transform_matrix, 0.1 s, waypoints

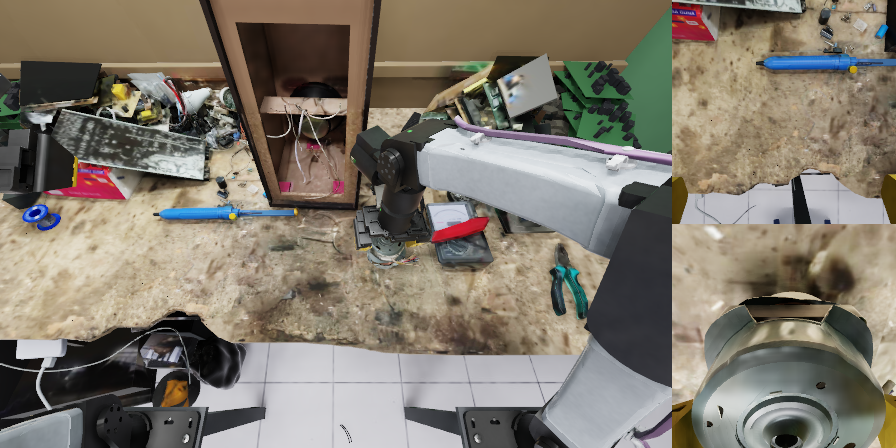R 311 -107 72, 0 0 -100, 9 -100 0, 76. L 276 361 309, 46 1 -89, 2 -100 -1, 93. Camera 52 -8 556, 53 0 -85, 0 -100 0
right matrix: 0.996 0.086 0.002 0.311 0.086 -0.996 -0.003 -0.107 0.001 0.003 -1.000 0.072; gripper: 0.076
left matrix: 0.889 0.017 0.457 0.276 0.013 -1.000 0.013 0.361 0.457 -0.005 -0.890 0.309; gripper: 0.093

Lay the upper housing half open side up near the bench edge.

right matrix: 0.997 0.078 -0.015 0.311 0.078 -0.997 -0.013 -0.107 -0.016 0.011 -1.000 0.082; gripper: 0.035
left matrix: 0.893 0.009 0.449 0.276 0.021 -1.000 -0.021 0.351 0.449 0.028 -0.893 0.304
